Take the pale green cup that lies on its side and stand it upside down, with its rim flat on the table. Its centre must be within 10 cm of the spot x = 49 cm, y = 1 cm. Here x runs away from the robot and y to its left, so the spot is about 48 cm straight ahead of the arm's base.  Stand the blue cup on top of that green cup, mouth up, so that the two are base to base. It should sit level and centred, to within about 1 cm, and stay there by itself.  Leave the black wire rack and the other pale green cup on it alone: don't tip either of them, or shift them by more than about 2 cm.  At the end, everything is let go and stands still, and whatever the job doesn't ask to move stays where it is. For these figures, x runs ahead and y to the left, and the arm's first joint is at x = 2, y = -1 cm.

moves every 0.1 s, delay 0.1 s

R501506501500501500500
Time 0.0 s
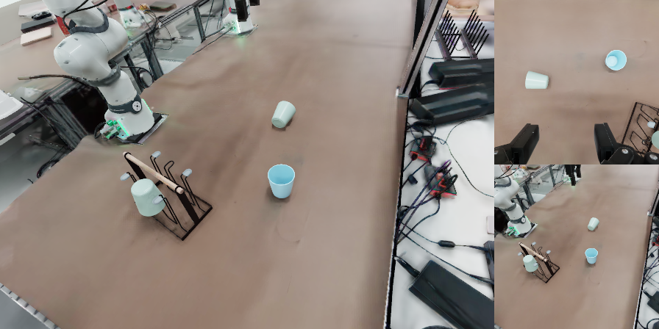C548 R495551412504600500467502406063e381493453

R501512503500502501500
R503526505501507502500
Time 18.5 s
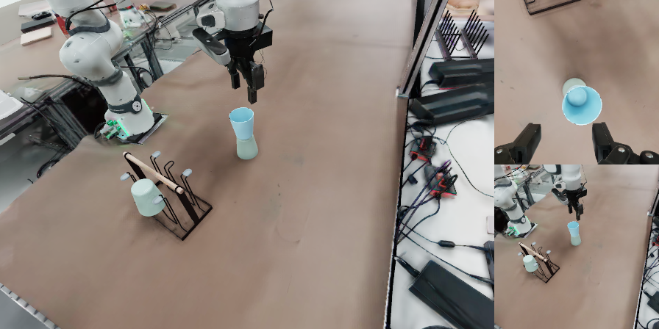C548 R486599406492599509442488580063e387495450

hold
hold
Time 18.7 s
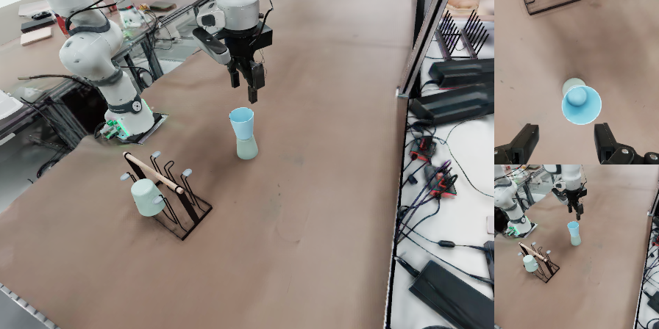C548 R486599406492599509442488580063e387495450

hold
hold
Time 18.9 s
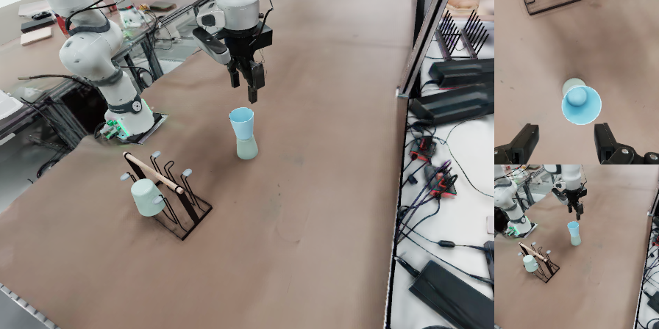C548 R486599406492599509442488580063e387495450

hold
hold
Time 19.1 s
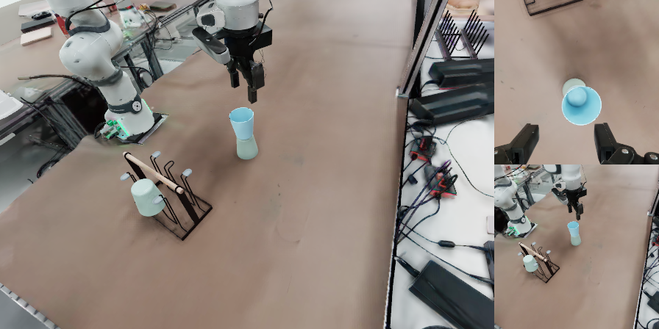C548 R486599406492599508442488580063e386495450

hold
hold
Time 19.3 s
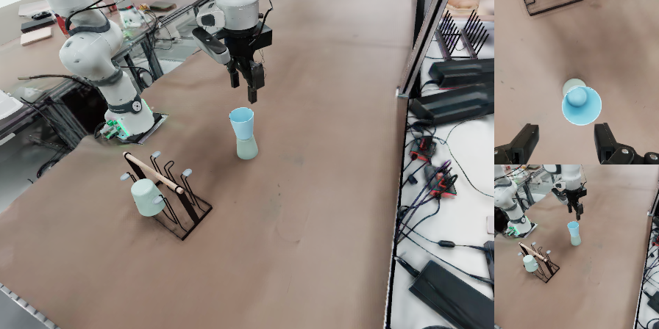C548 R486599406492599508442488580063e386495450

hold
hold
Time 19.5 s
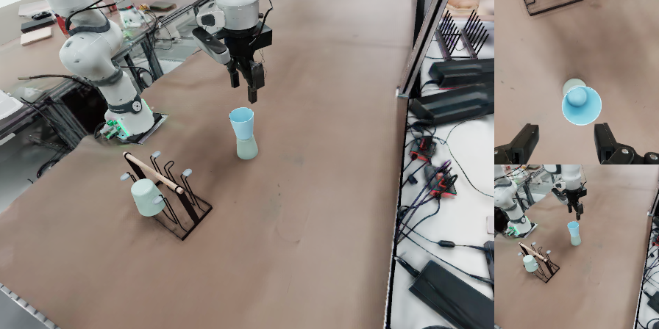C548 R486599406492599508442488580063e386495450

hold
hold
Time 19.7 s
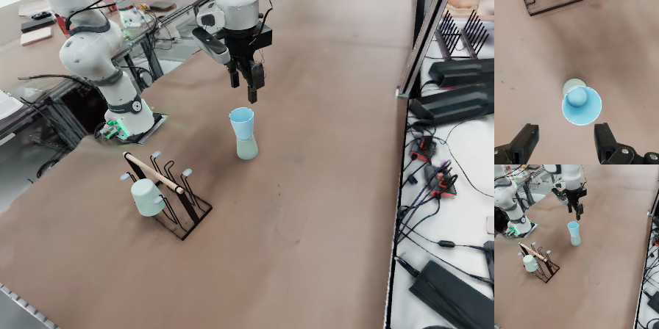C548 R486599406492599508442489580063e386495450

hold
hold
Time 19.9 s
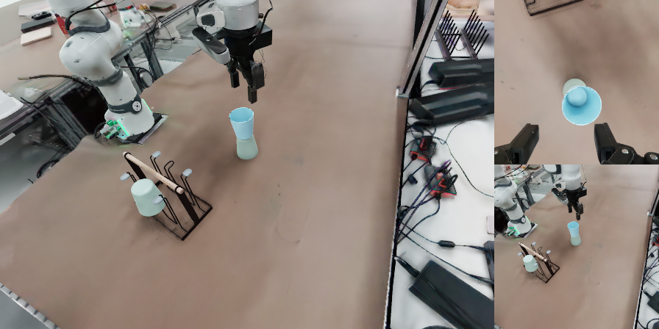C548 R486599406492599508442489580063e386495450

hold
hold
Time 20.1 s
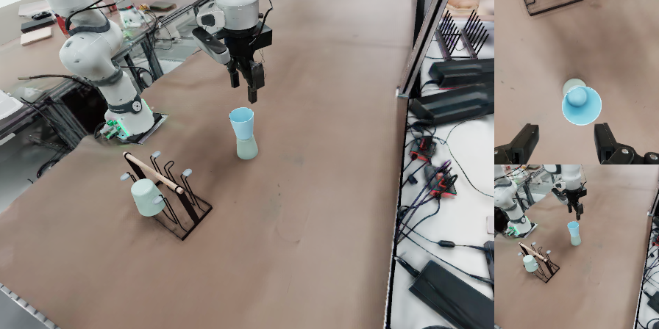C548 R486599406492599508442489580063e386495450

done
